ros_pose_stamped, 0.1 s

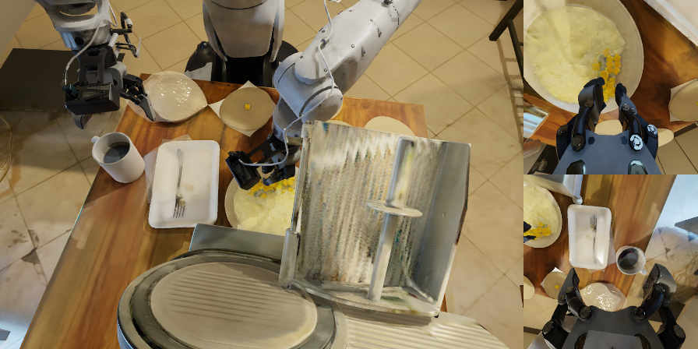R 461 -196 178, 46 7 -88, 14 -99 0, 119. L 497 93 43, 13 -22 -97, -86 -50 0, 17. Camera 813 73 664, -45 0 -89, 0 100 0
right_pose: {position: {x: 0.4611, y: -0.1961, z: 0.1776}, orientation: {x: -0.968, y: -0.069, z: -0.240, w: 0.018}}
right_gripper: {position: 0.1195}
left_pose: {position: {x: 0.4969, y: 0.0935, z: 0.0432}, orientation: {x: 0.860, y: -0.494, z: 0.110, w: 0.064}}
left_gripper: {position: 0.0169}

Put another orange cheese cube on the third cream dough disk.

right_pose: {position: {x: 0.4609, y: -0.1958, z: 0.1778}, orientation: {x: -0.968, y: -0.068, z: -0.240, w: 0.018}}
right_gripper: {position: 0.1197}
left_pose: {position: {x: 0.4979, y: 0.0943, z: 0.0384}, orientation: {x: 0.861, y: -0.493, z: 0.106, w: 0.064}}
left_gripper: {position: 0.0177}
